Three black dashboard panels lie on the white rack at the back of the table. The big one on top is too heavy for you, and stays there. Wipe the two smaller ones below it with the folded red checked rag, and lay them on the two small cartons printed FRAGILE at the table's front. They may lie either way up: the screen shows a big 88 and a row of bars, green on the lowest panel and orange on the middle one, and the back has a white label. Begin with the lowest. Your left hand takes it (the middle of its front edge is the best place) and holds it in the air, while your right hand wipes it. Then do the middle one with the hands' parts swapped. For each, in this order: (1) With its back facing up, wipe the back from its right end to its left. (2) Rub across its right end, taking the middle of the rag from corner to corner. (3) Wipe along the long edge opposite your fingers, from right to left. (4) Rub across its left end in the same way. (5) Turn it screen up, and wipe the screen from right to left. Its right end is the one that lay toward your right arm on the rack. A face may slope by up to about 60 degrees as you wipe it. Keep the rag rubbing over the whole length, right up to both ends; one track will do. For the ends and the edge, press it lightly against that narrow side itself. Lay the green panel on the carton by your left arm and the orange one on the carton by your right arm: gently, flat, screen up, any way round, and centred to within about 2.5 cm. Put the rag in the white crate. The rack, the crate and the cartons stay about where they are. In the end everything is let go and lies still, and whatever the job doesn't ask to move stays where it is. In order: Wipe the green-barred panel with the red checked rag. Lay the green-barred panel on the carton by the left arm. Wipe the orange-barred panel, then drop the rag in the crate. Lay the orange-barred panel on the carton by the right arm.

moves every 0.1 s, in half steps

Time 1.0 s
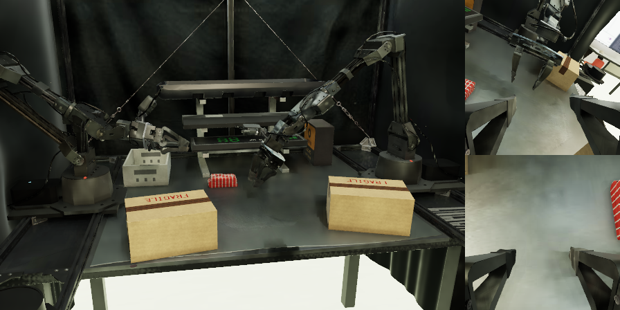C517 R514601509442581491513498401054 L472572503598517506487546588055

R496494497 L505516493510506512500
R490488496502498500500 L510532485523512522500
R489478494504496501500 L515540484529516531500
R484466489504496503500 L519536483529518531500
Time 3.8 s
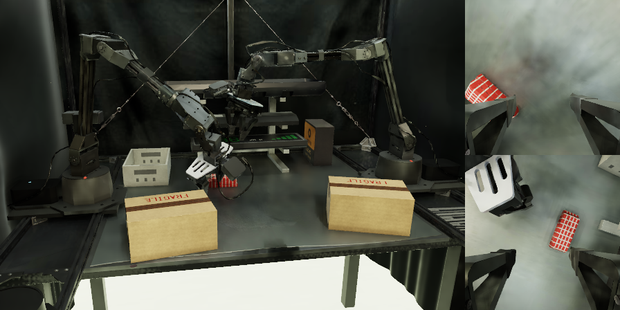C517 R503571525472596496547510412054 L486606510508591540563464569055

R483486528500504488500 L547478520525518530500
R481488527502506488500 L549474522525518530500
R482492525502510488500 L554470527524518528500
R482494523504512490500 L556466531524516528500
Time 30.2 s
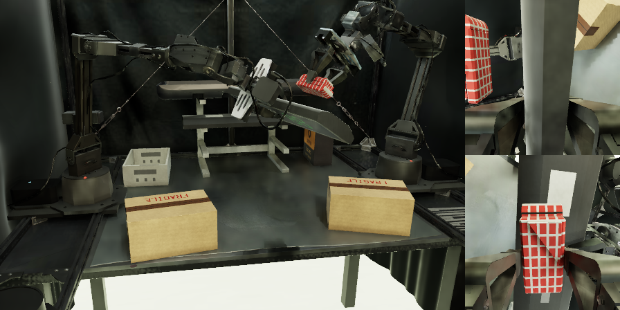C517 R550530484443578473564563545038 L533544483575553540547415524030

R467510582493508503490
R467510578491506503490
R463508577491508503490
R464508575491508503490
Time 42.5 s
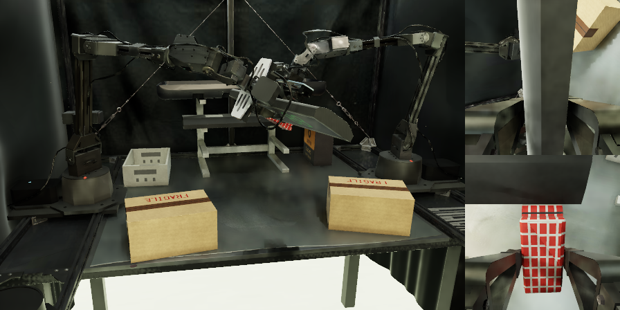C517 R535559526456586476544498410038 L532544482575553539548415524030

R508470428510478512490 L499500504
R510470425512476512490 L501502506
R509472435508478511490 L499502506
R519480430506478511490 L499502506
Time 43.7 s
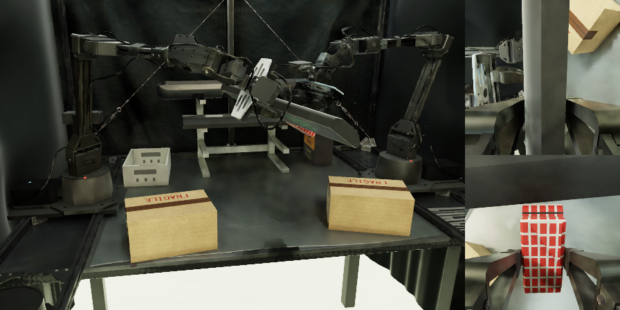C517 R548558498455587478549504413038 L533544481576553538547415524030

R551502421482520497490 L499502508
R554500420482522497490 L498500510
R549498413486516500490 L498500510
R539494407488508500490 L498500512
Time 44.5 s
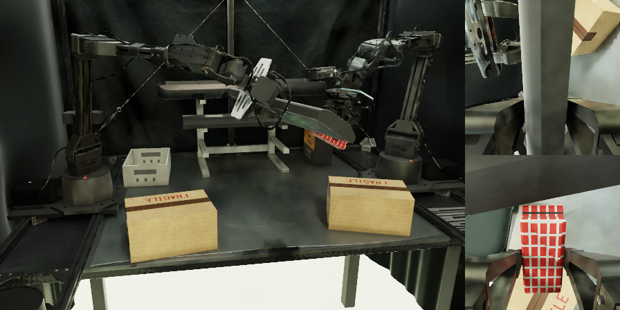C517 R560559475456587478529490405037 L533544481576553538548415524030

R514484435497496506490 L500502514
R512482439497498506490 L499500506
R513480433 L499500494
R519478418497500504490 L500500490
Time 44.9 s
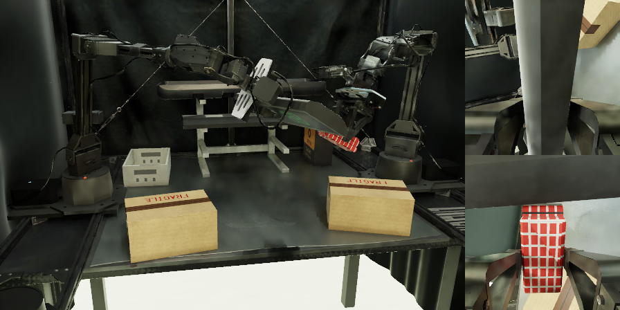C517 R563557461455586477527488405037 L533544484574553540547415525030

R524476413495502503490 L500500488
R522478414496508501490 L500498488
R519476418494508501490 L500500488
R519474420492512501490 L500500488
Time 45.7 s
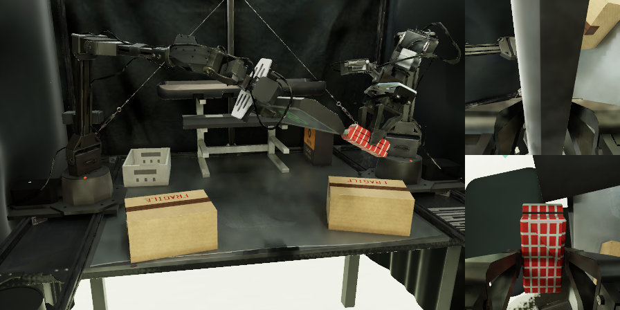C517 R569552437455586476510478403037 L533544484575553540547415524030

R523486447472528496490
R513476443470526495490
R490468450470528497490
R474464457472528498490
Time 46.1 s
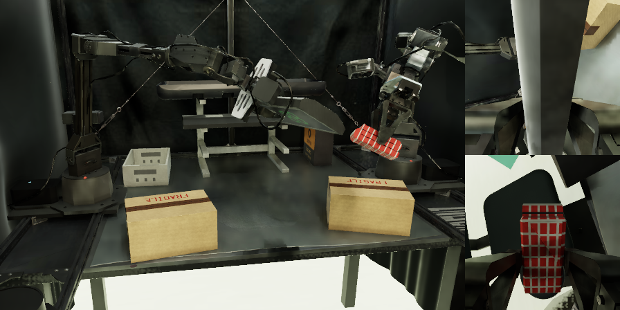C517 R571550428454584471488462408037 L533544484575553540547415524030

R464458462472528498490
R454452468470530499490
R443450475470532499490
R439448478470532499490
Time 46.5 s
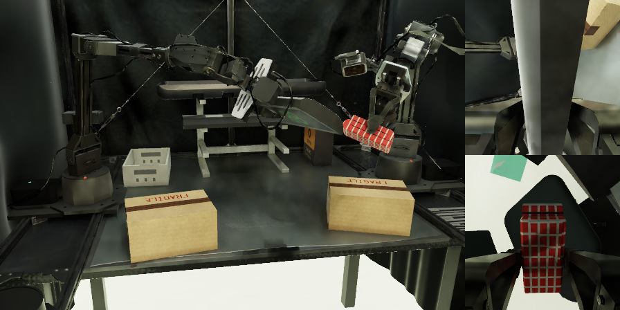C517 R563543421451580465467446422037 L533544484575553540547415524030

R436444484472532499490
R433442487472534499490
R431444491474534500490
R430444495473534502490
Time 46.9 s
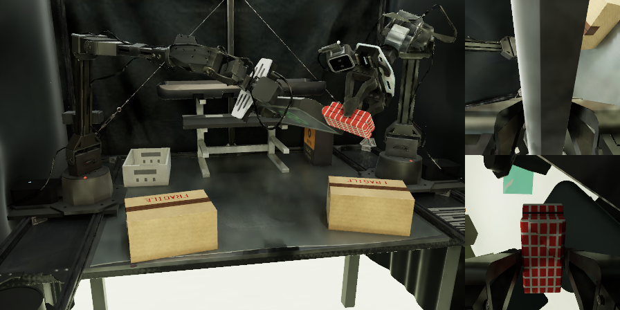C517 R551536418445575463451435442037 L533544484575553540547415524030

R441452499477530502490
R453462501481526503490
R467470501485520504490
R473472502489514504490
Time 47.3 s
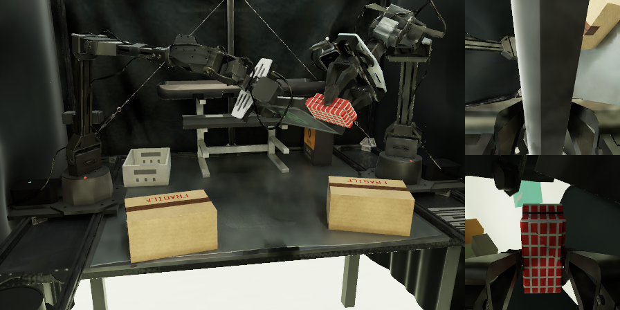C517 R544532417440572464442430458037 L533544484575553540547415524030

R477476504489516504490
R479478507489518504490
R481478505487520504490
R483478505489518504490
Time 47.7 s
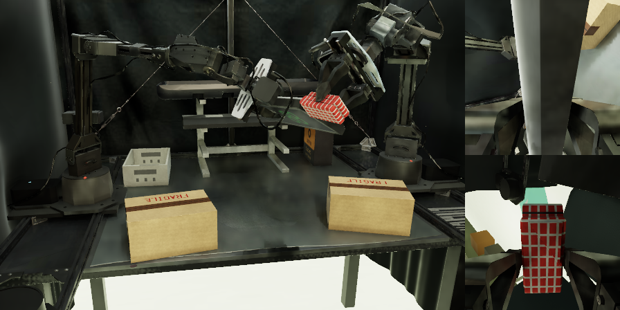C517 R541531417437570466438428469037 L533544484575553540547415524030

R485480506485522506490
R489482506481530505490
R493484503487520506490
R504492499497506506490
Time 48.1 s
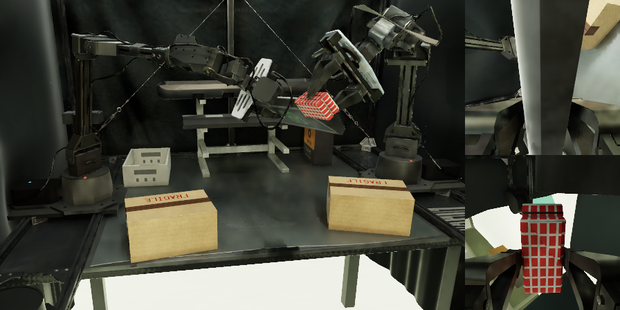C517 R537530418432566470434426487037 L533544484575553540547415524030

R508486499
R506488499
R508488499
R508488499
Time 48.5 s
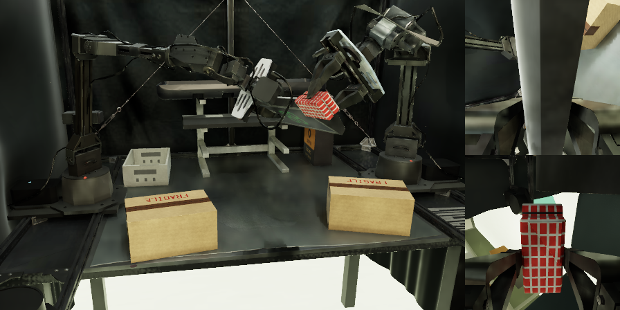C517 R538530418431566470435425487037 L533544484575553540547415524030

R508490499
R506490501
R501492504
R501494504
R501494504
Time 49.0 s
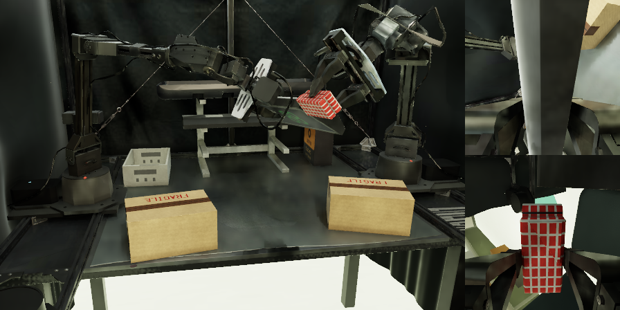C517 R538529417430565470436425486037 L533544484575553540547415524030

R500494502
hold
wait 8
R487496516496504497490
R475492532490510496490
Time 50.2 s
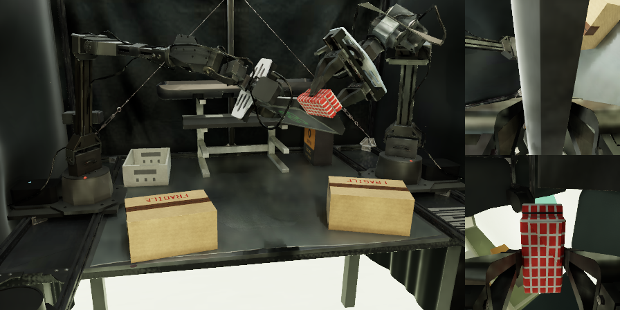C517 R538529418431565470435425486037 L533544484575553539547415524030

R473494540490510496490
R475504545494510497490
R500516524500502498490
R514524514504498499490 L501500496
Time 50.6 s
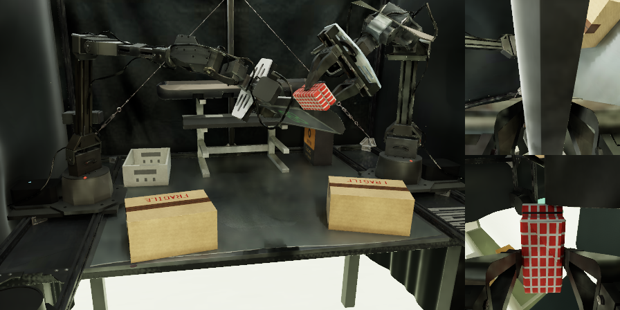C517 R537527422430564468435425491038 L533544485574553540547415525030

R528534515506496501490 L499498492
R538540516508494501490 L499500492
R546546518510492502490 L500500490
R548548516510492504490 L499500492
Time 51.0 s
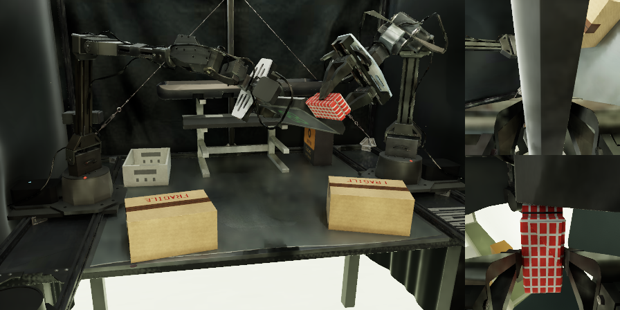C517 R545532424431564466437424485038 L533544485574553540547415525030

R552552518510492504490 L499500492
R554556519510492502490 L499500494
R555558521510492502490 L501498496
R559562524508492501490 L501498496
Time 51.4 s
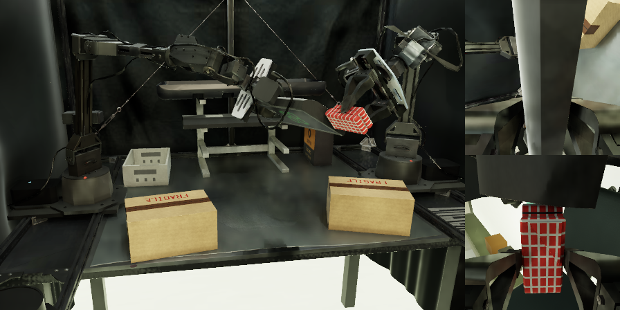C517 R556538426432564464440423478038 L533544484575553540547415525030

R543554521508496501490
R543554525508496501490
R546560530510496502490
R553566537510494502490
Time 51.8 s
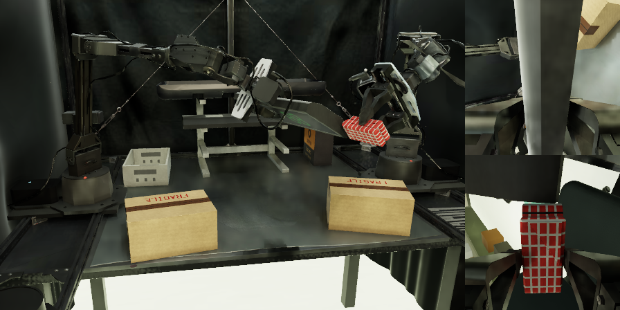C517 R566545429433564462442423474038 L533544484575553540547415525030

R534552528508496499490
R534548518514488502490
R541552511519480507490 L501500506
R562548508519476507490 L499500516
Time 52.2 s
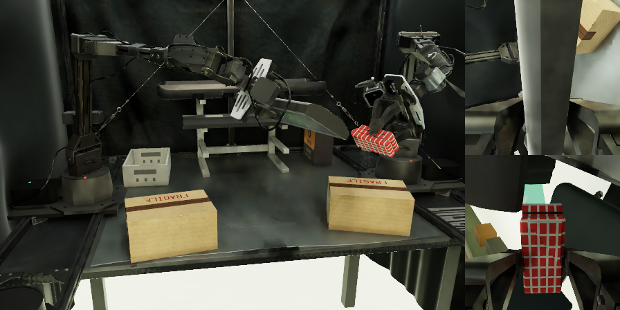C517 R573551433434564461446423465038 L532544481576553538548415523030

R573538510517476507490 L501500518
R557522513514486500490 L499500516489488494490
R536510514511496494490 L500500514478480488490
R522510516512502490490 L500500510448458473490
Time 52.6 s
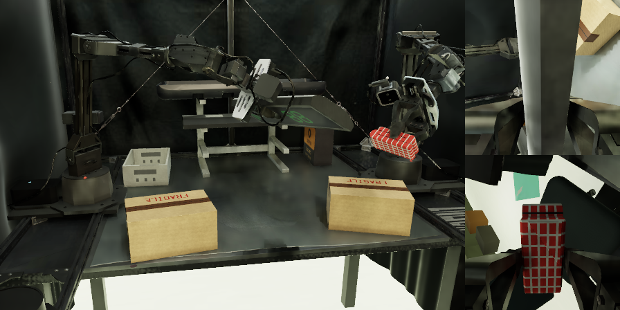C517 R582552435437567460449426456038 L532544482575553539540416538030

R520508515510504489490 L501498506423442461490
R520502511508504489490 L501496504410434455490
R522502512508504489490 L503496507408432453490
R520502511506504489490 L503494505409432451490
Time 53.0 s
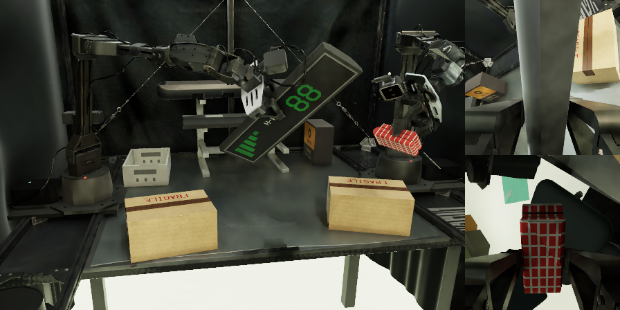C517 R585551438441572464444431455038 L533545482574554540492449586030

R522504512506504489490 L503494505409432451490
R523502510508502489490 L503490505411432451490
R523502510508502489490 L501490506411432451490
R522502512508504489490 L501488508411432451490
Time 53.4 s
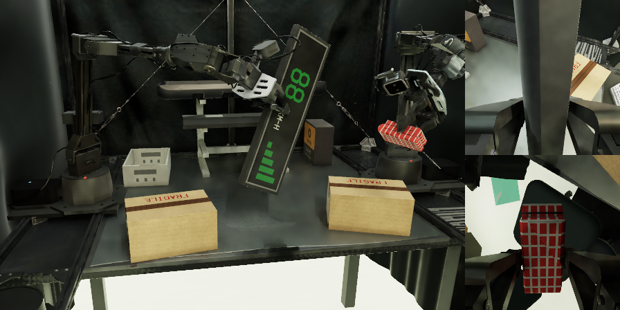C517 R588549441444576467439436454038 L534545482573555540445514582030

R521502509506504489490 L499488508410432453490
R521502509506504489490 L497488508411434451490
R521504509508502489490 L494490509411434451490
R523504510508502489490 L494492509411434451490
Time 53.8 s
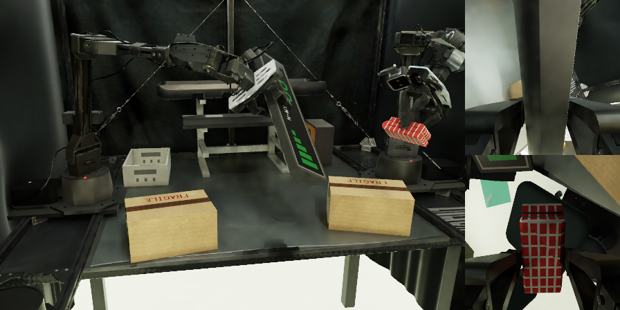C517 R591548444448580470434440454038 L534544482573556539432565534030

R522502512508504489490 L494494511412434453490
R522502512508504489490 L494494511437450465490
R523502510508502489490 L496494512461468478490
R488500514507498495490 L494492509484486489490
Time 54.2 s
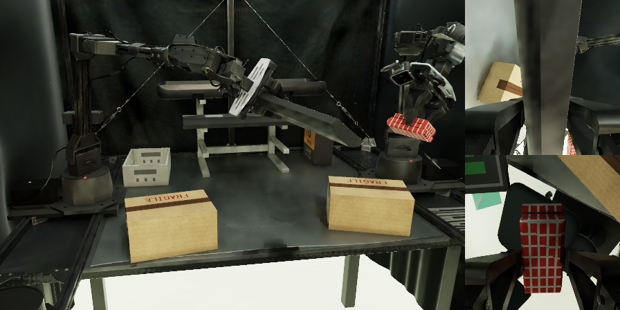C517 R595546447453584473430446453038 L534544482574556538450583476030

R454496521508492499490 L494492509497496495490
R431494523508494501490 L494494509
R419498509502502498490 L494494509
R420498491498508498490 L494494509
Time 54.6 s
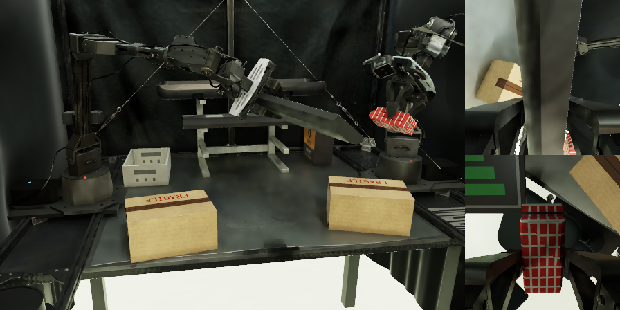C517 R586544450453584473433447449038 L534544482574556538451583474030

R424502482499510496490 L494492509
R448510483501508496490 L497496508
R456510485501506496490 L499498504
R460506485
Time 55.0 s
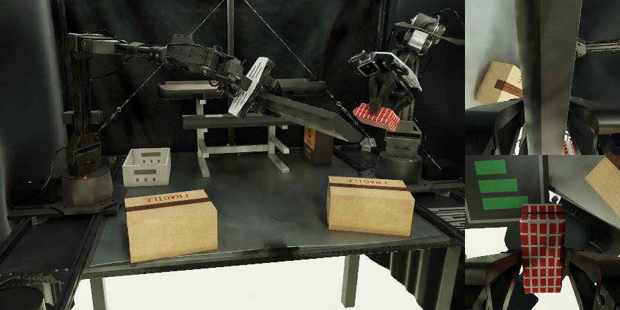C517 R576542449453584473431446453038 L533543483574555539451584474030

R459506487
R463508490
R469510491
R479514491
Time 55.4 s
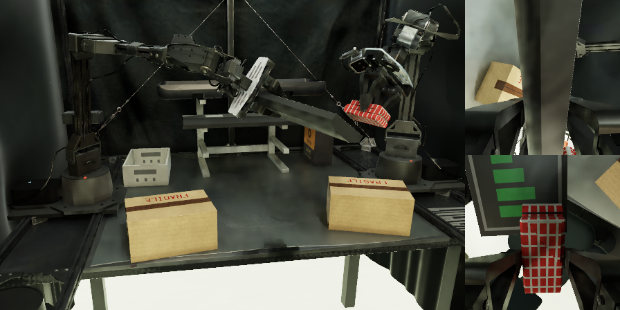C517 R571539448453584472430446453038 L533543483574555539451584475030

R483520491501508494490
R484526489497514491490
R482528489496520489490
R485526492497514491490
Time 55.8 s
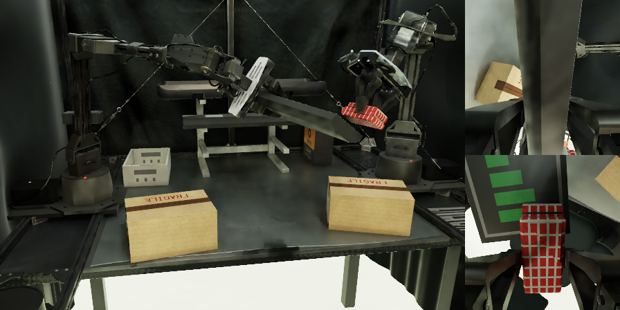C517 R569541447454584473426447458038 L533543483574555539451584475030

R487520492496518489490
R485514492492524487490
R487514492494520489490
R491516494499510494490
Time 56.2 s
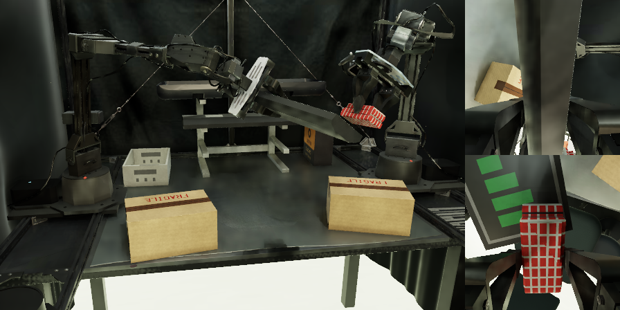C517 R568540447455585473420448469038 L533543484574555539451584475030

R493518495503504496490
R493518495
R493518495503504496490
R493520495503504496490
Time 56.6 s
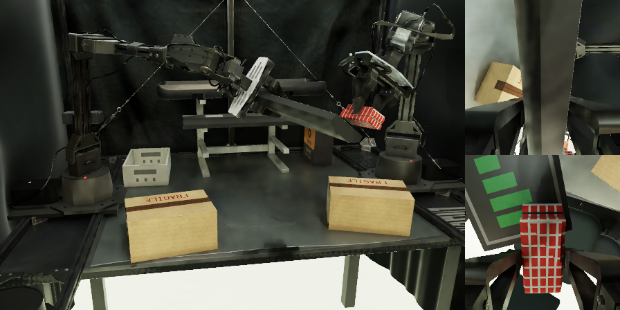C517 R568541446455586474420449469038 L533543484574555539451584475030

R492512497
R494508499
R498504498
hold
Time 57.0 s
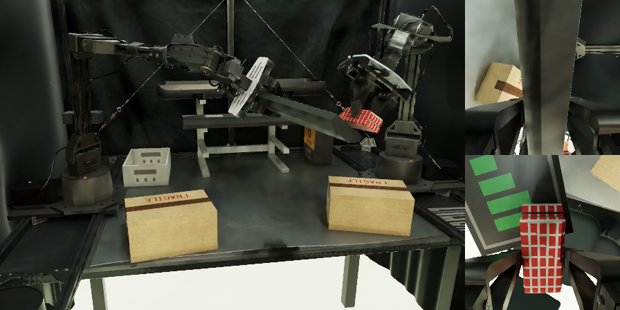C517 R567543446456586475419450470038 L533543484574555539451584475030

hold
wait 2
R502514512504494501490
R502530527508488501490
R497528532506490501490
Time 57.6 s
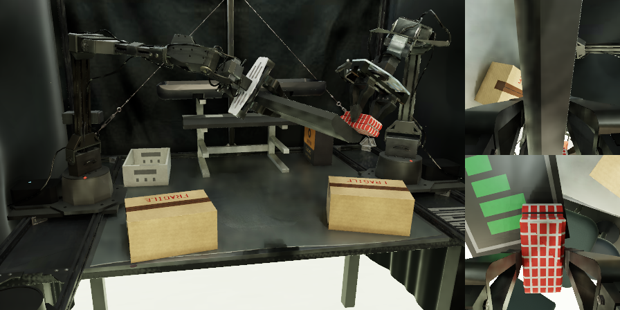C517 R567545447456587475420450467038 L533543484574555539451584475030

R493512531
R477506545
R464504561
R454500574
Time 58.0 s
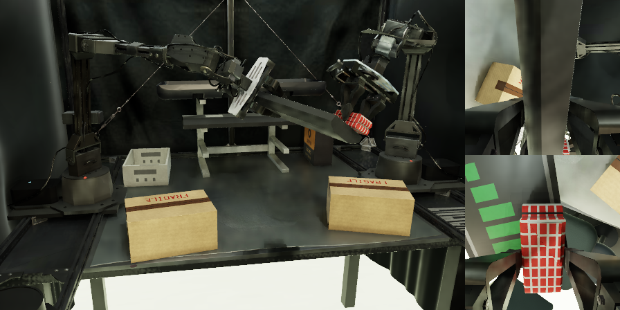C517 R563545454457586474421450465038 L533543484574555539451583475030

R453500578
R461502569
R461502567
R461504569
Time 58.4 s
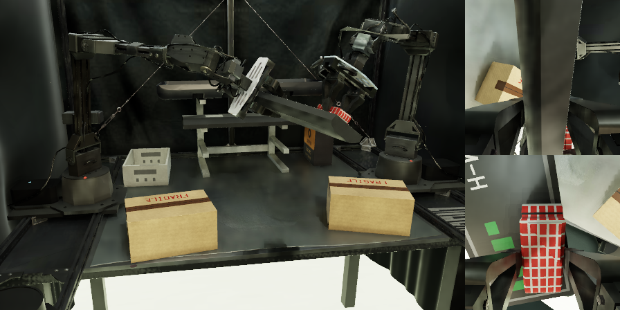C517 R555544465456586474421449465037 L533543484574555539451583475030

R459508564
R459504566
R456502570
R459500566
